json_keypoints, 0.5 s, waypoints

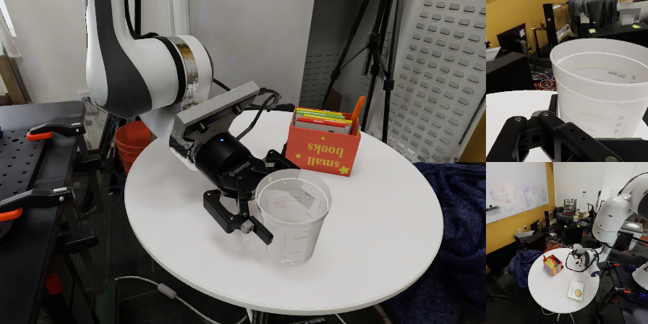R 493 -242 71, 42 -88 -21, -91 -40 -13, 81. Camera 326 -488 352, 30 78 -55, 94 -33 4
{"arm": {"points": [442.2, -136.1, 96.2, 538.7, -221.4, 77.1, 447.1, -262.2, 64.4]}}

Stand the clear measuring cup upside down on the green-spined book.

{"arm": {"points": [415.3, -23.5, 151.3, 494.7, -117.9, 161.9, 462.9, -130.5, 111.1]}}
